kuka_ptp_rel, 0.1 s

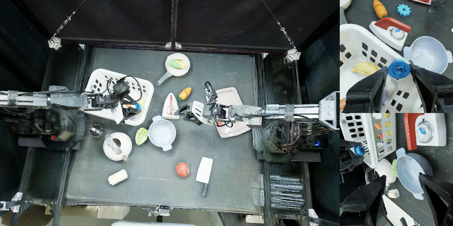R joints -9 -7 46 0 -1 92, 51 -47 133, 11 77 -63, -12 -61 -78, 50. L joints 13 -22 56 3 6 -22, 77 128 135, 16 -74 -65, -87 -42 25, 33. Camera -164 -11 962, 26 1 -97, 5 -100 0

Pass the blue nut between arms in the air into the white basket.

R: PTP_REL {A1 -0.50, A2 -0.13, A3 -0.53, A4 1.82, A5 2.49, A6 -1.91}
R: GRIP(49.9)
L: PTP_REL {A1 0.82, A2 0.64, A3 -1.14, A4 -1.15, A5 2.85, A6 0.42}
L: GRIP(21.8)
